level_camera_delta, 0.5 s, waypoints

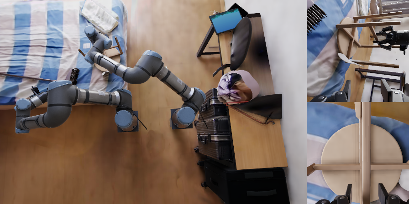R -433 1482 701, 0 100 1, 28 1 -96, 43. L -704 1388 354, 67 39 62, 29 -92 27, 48. Camera 2006, 0 99 17, 100 0 0

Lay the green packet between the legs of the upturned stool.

R552408472500500500501 L500500500500500500499
